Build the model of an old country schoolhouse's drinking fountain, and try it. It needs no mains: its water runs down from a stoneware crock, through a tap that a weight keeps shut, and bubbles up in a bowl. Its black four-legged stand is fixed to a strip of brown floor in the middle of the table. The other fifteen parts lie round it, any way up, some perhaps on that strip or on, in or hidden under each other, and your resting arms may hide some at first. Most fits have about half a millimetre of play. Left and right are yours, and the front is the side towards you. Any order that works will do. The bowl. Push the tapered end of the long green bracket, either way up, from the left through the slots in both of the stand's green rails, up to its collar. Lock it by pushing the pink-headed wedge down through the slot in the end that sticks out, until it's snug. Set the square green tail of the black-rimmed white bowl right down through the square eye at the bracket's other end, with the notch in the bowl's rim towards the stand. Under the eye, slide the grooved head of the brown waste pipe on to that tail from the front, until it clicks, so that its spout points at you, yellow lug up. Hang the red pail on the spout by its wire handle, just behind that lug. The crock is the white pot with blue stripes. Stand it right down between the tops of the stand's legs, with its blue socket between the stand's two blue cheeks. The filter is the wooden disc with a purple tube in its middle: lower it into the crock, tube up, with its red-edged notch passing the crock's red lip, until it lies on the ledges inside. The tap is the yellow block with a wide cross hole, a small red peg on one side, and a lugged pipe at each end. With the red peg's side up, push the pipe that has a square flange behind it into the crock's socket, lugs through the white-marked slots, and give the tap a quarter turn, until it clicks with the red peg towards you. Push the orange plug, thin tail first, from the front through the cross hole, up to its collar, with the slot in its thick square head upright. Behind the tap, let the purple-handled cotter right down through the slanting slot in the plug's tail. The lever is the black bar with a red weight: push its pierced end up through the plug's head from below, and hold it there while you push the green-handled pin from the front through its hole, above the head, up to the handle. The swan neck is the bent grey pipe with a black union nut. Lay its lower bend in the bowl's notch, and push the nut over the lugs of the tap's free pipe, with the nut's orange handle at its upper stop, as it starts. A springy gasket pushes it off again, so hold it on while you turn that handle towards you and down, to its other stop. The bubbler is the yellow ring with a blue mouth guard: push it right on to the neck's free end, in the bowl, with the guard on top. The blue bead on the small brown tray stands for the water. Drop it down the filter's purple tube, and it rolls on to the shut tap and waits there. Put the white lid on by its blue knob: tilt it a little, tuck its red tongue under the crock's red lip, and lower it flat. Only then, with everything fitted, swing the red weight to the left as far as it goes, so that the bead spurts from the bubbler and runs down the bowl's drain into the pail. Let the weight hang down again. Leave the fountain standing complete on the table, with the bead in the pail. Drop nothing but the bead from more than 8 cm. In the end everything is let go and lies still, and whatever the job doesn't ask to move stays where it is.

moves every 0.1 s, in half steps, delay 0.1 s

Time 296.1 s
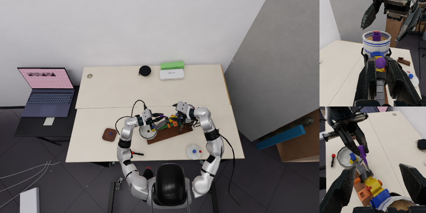C564 R514699338419551530529490595069e564692287 L504705335595511529529499404013e450719284

R504504510497506500500 L504502516
R501504504 L506506509
L508502506
L508506506
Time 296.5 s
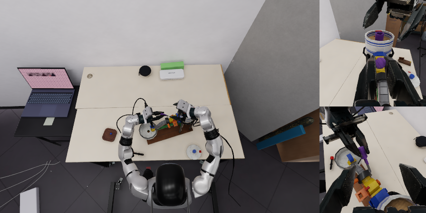C564 R514700339420550532532491594069e564692287 L504706337595512529529498404013e451718285

L508508506
L507508504
L506502503
L503498503
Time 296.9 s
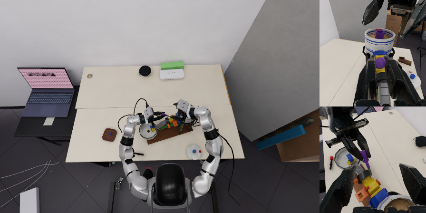C564 R514700339420550532532491594069e564692287 L506708337595512529529498404013e452719285

L501494501
L501494501
L501494501
L501494501
L500494500
L500496500
